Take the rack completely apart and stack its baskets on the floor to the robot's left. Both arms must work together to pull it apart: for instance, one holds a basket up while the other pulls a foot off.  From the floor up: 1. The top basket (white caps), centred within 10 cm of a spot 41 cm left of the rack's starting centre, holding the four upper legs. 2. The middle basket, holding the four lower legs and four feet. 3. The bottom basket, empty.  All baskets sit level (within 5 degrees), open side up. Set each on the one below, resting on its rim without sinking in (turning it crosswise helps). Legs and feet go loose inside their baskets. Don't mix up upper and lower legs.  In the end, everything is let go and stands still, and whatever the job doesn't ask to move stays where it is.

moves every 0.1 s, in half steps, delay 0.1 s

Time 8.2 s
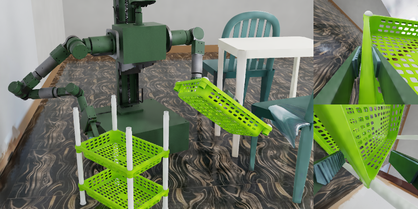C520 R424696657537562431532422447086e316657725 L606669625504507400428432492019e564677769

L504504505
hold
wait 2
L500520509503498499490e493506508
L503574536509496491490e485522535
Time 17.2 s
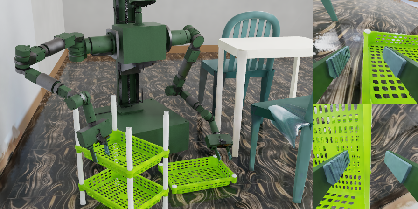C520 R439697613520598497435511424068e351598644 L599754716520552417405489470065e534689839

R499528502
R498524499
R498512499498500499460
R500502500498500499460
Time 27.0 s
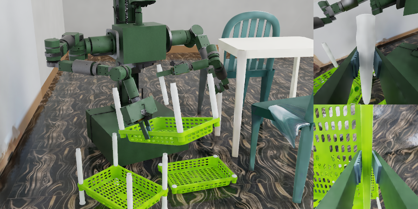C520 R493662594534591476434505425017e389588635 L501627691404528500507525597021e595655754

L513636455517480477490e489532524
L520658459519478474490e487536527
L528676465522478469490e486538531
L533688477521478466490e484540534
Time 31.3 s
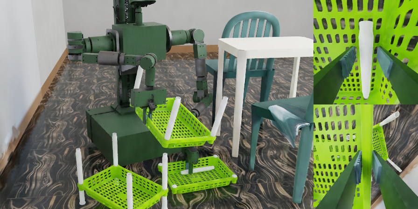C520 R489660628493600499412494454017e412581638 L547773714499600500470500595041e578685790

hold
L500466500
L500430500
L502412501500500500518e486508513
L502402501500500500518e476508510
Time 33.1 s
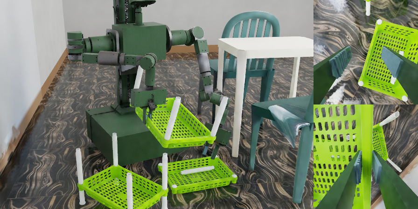C520 R489660628493600499412494454017e412581638 L570713658462585464439506579060e587669766

L565284351455476546500e523426433
L556306385461480538500e518436446
L542342418470486529500e513448459
L525404454482494517500e507468474
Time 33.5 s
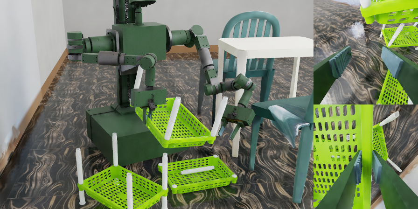C520 R489660628493600499412494454017e412581638 L582672631449557436425507566060e591656754

L510462482492498507500e501488489
L502492496
hold
hold
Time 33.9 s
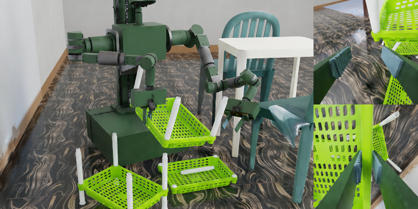C520 R489660628493600499412494454017e412581638 L583668629448553433425507565060e591653751

hold
L495496497498500504500e498500499
L478482490494502519500e491498495
L461460479487504536500e483496489
L454440471481504547500e478494486
L460426469478500554500e476494485
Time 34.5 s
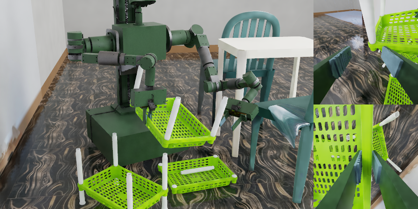C520 R489660628493600499412494454017e412581638 L576660626436533431426496567060e588653750

L472420469477498556500e474496486
L483424473479496552500e475494487
L494440478484494542500e478496490
L500464487491496525500e488498493
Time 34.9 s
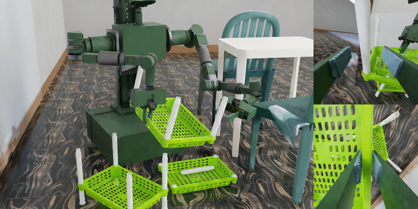C520 R489660628493600499412494454017e412581638 L572645620432496426429478567060e584652747

L500488496497498510500e496498498
hold
hold
hold
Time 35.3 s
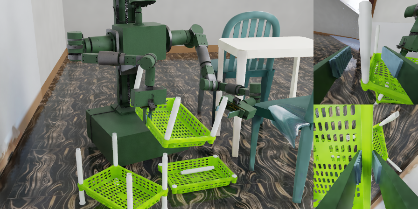C520 R489660628493600499412494454017e412581638 L572643619433492426429476566060e583652747

hold
L492486486500500500485
L482474474500500500485
L480468471500502500494
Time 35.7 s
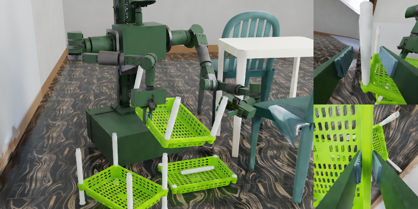C520 R489660628493600499412494454017e412581638 L571640616434492426429476566046e582649745

L480466469
L489480483500500500460
L496492495500500500460
L500500500500500500471
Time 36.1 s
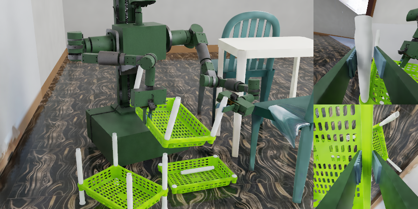C520 R489660628493600499412494453017e412581638 L568636612433492426429476566022e582645742

L500500500500500500479
L500500500500500500479
L500500500500500500479
L525486495510494510490
L550472491521490520490
L549472490519478515490
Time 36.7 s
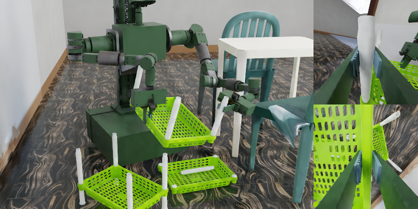C520 R491659628495600500412495453017e412581638 L571635612435494424429469563022e581647743

L541476491516468509490
R496502500 L532488492513464505490e479556534
R495502502 L529486493511462501490e478550531
R493502501 L530484496509460500490
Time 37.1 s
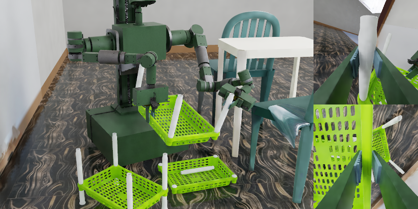C520 R493658628498600499412498453017e413581638 L575631610454502411417464542022e576654747

R491502500 L531482494509458500490
R487504500 L538478493506458501490
R499504502 L525482495507464495479e446506495
L550466504509486491479e535486494
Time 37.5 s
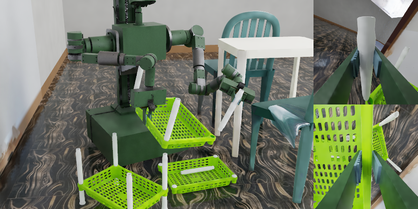C520 R489660628493600499411494454017e412581638 L585626609485508401409461511021e571657748

L576444516508504486479
L591432520512514482490
L590432519517520477490
L551458512509512487490
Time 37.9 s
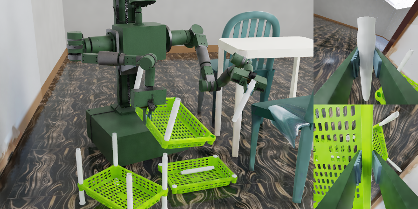C520 R489660628493600499411494454017e412581638 L602614612478519404406471516021e585650746

L516484504
hold
hold
hold
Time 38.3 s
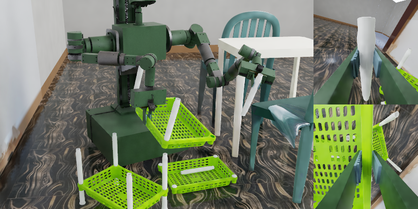C520 R489660628493600499411494454017e412581638 L604611613477520405405473517021e592645746

hold
L491534500506502494490e498506504
L464626503521508477490e491528516
L432744520541518458490e481558531
L405840558557530445490e471580548
L439714544536520467490e480550532
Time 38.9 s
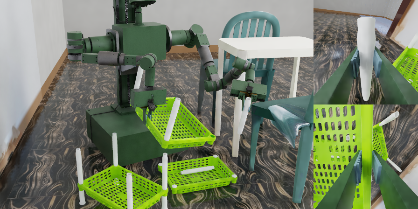C520 R489660628493600499411494454017e412581638 L591658618476552418404496526021e589654751

L430734578539528462490e475556541
L393848656559552437490e458586568
L421750623545536463490e468562551
L425714642541540466490e467554553
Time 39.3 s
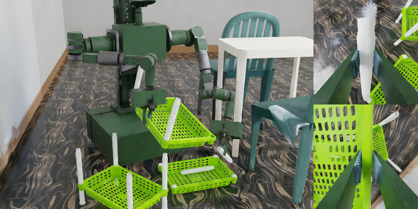C520 R489660628493600499411494454017e412581638 L576708639478580444414511549021e583667761

L402778722555566448490e451572578
L428694666541544470490e464552558
L441640650533540477490e467540553
L432658695540558469490e457546567
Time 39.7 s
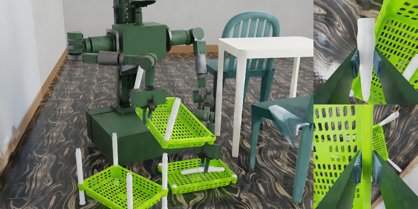C520 R489660628493600499411494454017e412581638 L560753676490597479445512583021e575679774

L435638690538554475490e459542567
L463576614522532485490e475524541
L486526542507510495490e490510518
L496504507
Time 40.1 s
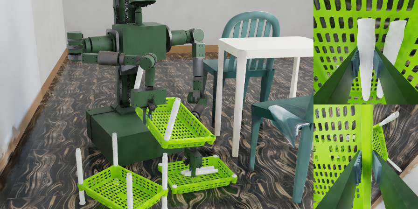C520 R489660628493600499411494454017e412581638 L550773704500600501469499595021e569684783

hold
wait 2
R514502492496502498490e504504500
R548510469487510491490e523514503
R591518442478518481490e544528508
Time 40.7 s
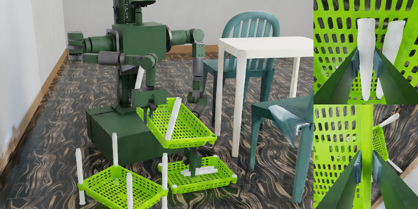C520 R494660624497600495410495457017e416583639 L550773704500600500469499595021e569684783

R622522425473524474490e563542514
R633526420471528470490e573550521
R629528422472528471490e577554526
R621526432474528472490e576554532
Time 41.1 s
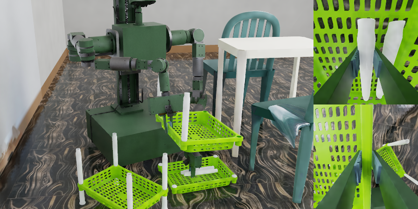C520 R521665607514595472403507476017e428592643 L550773704500600500469499595021e569684783

R598526446478524477490e565548531
R569520465484516482490e547538526
R540514481491510491490e527522517
R516506495e512508507
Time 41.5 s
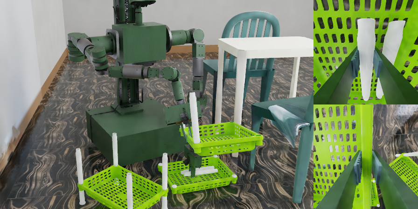C520 R536669598522589459402518487017e439600648 L550773704500600500469499595021e569684783

hold
hold
hold
hold
L502500501500500500521
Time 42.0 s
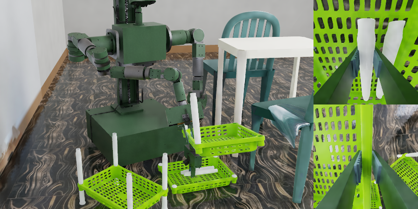C520 R537669598522588459402518488017e440600648 L550773704500600500469499595021e569684783

L500500500500500500521
L500500500500500500513
hold
hold
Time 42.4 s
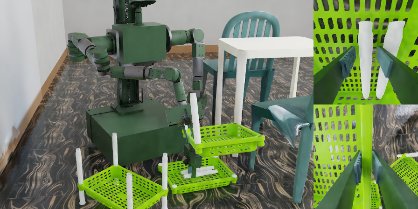C520 R537669598522588459402518488017e440600648 L550773704500600500469500595042e569684783

hold
L499454497499502502500
L497406494
L495392484496504511518
L496398477493504521518
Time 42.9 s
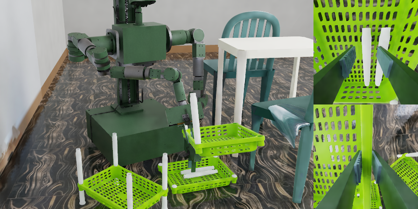C520 R537669598522588459402518488017e440600648 L548757702495600499472500596054e572684783

L494404469489506528505
L493410462487508532500
L494414460487508532500
L491416461486508534500
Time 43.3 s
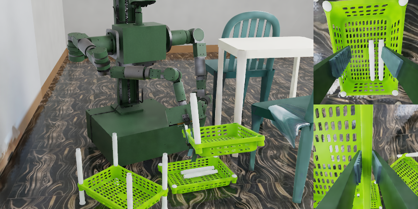C520 R537669598522588459402518488017e440600648 L547738694473596491477502597060e577682782

L493416462488508534500
L494416460489508533500
L491416461488508534500
L494416460486508534500
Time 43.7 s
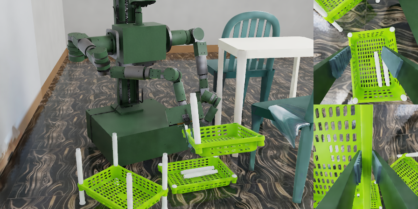C520 R537669598522588459402518488017e440600648 L545719686448584485482506598060e582678777

L494414460486508534500
L491414461489508533500
L491414461489508533500
L492412459486508534500
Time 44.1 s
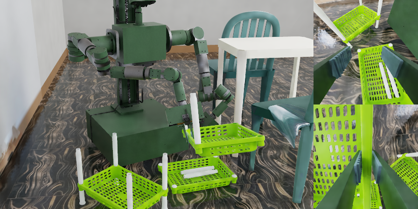C520 R537669598522588459402518488017e440600648 L544701678428567482486511598060e584673770

L493414462486508534500
L492412459488508534500
L492414459489508533500
L492408459486508534500
